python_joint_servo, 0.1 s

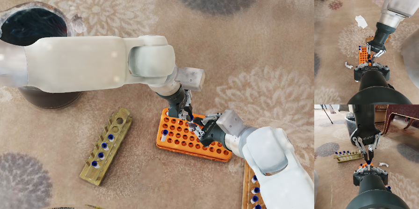R joints -43 64 -12 85 0 -28 -37, 464 11 193, 29 61 -73, 92 -38 6, 12. L joints -6 -58 66 -84 -30 39 38, 462 16 234, 2 -34 -94, -100 -4 -1, 14. Camera 87 -15 1212, 36 12 -92, 31 -95 0
right.servo_j([-0.756, 1.115, -0.208, 1.489, 0.002, -0.482, -0.647])
right.gripper.move(0.012)
left.servo_j([-0.111, -1.009, 1.146, -1.462, -0.529, 0.683, 0.658])
left.gripper.move(0.014)

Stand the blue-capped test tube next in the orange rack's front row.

right.servo_j([-0.756, 1.116, -0.209, 1.485, 0.002, -0.477, -0.647])
right.gripper.move(0.000)
left.servo_j([-0.139, -1.010, 1.188, -1.463, -0.581, 0.671, 0.625])
left.gripper.move(0.000)
